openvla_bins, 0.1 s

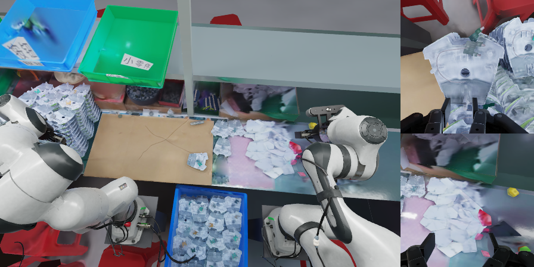R 446 2 872, 4 2 100, 100 -9 -4, 76. L -684 49 1027, -1 46 89, -96 -27 13, 34. Camera 1155, 0 -40 -91

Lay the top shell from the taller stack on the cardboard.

108 134 140 119 125 114 159 128 128 128 128 128 128 96
